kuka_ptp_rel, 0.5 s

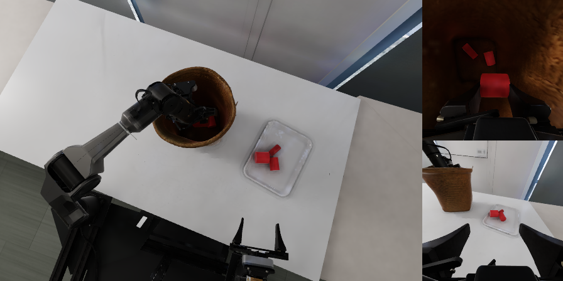R joints 16 1 1 -5 19 1, 180 -259 161, 94 20 -28, 24 -97 9, 100. L joints -27 121 -111 -16 69 -45, 424 38 157, 17 -30 -94, 32 -88 34, 49. Camera 243 -74 843, 18 7 -98, 37 -93 0

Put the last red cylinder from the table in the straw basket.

L: PTP_REL {A1 -0.07, A2 5.14, A3 2.73, A4 -3.67, A5 -3.72, A6 2.81}
L: GRIP(35.4)
